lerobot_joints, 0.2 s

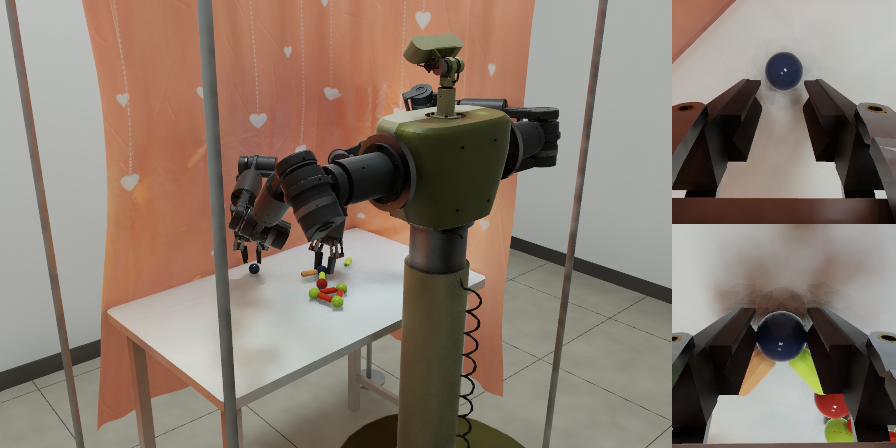R joints -4 113 -31 -36 -62 -62 -53, 482 -40 31, 0 17 -99, -96 -29 -5, 33. L joints -139 -101 134 -57 -24 81 -4, 617 131 65, 26 -21 -94, -64 -76 -1, 29. Camera -988 1149 863, 72 -60 -34, -64 -77 0
{"right_j1.pos": -3.9, "right_j2.pos": 112.7, "right_j3.pos": -30.8, "right_j4.pos": -36.5, "right_j5.pos": -61.9, "right_j6.pos": -62.3, "right_j7.pos": -53.2, "right_grip.pos": 43, "left_j1.pos": -138.8, "left_j2.pos": -101.3, "left_j3.pos": 134.1, "left_j4.pos": -57.2, "left_j5.pos": -24.5, "left_j6.pos": 80.7, "left_j7.pos": -3.6, "left_grip.pos": 37}

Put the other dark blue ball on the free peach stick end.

{"right_j1.pos": -3.9, "right_j2.pos": 113.3, "right_j3.pos": -30.4, "right_j4.pos": -35.5, "right_j5.pos": -61.7, "right_j6.pos": -62.8, "right_j7.pos": -53.2, "right_grip.pos": 33, "left_j1.pos": -139.8, "left_j2.pos": -100.1, "left_j3.pos": 136.0, "left_j4.pos": -56.5, "left_j5.pos": -27.2, "left_j6.pos": 79.4, "left_j7.pos": -3.6, "left_grip.pos": 40}
